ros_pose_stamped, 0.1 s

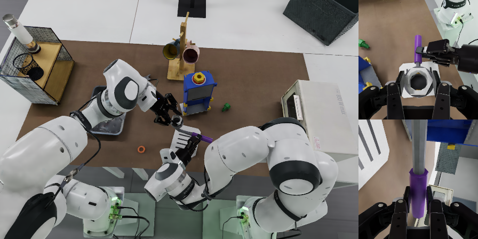R 294 -69 103, 79 -53 -31, 31 -9 95, 26. L 334 35 228, -18 -66 -73, -96 27 -1, 47. Camera -40 12 1045, 41 1 -91, 6 -100 1
right_pose: {position: {x: 0.2940, y: -0.0695, z: 0.1028}, orientation: {x: 0.696, y: 0.414, z: 0.249, w: 0.531}}
right_gripper: {position: 0.0257}
left_pose: {position: {x: 0.3340, y: 0.0354, z: 0.2276}, orientation: {x: 0.560, y: -0.743, z: 0.223, w: 0.291}}
left_gripper: {position: 0.0475}

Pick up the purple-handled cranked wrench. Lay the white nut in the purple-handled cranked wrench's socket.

right_pose: {position: {x: 0.2942, y: -0.0690, z: 0.1030}, orientation: {x: 0.697, y: 0.414, z: 0.250, w: 0.530}}
right_gripper: {position: 0.0003}
left_pose: {position: {x: 0.3330, y: 0.0327, z: 0.2183}, orientation: {x: 0.551, y: -0.745, z: 0.236, w: 0.293}}
left_gripper: {position: 0.0075}
